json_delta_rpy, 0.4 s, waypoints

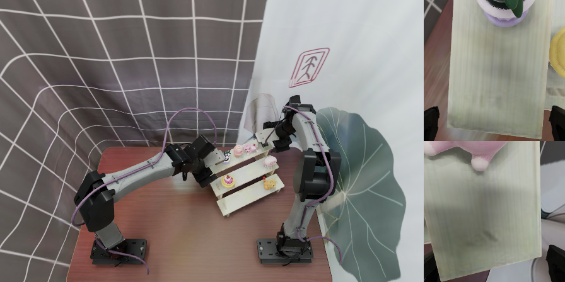R 399 -283 160, 13 32 -94, 92 33 24, 81. L 272 -18 164, 29 -31 -90, -87 -49 -11, 90. Camera -122 -48 994, 53 1 -85, 0 -100 -1

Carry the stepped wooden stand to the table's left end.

{"right": {"position": {"x": -5.0, "y": 3.2, "z": -2.6}, "rotation": {"roll": 0.7, "pitch": 1.6, "yaw": 0.5}}, "left": {"position": {"x": -0.3, "y": 1.9, "z": -1.3}, "rotation": {"roll": 0.5, "pitch": 0.2, "yaw": 0.3}}}
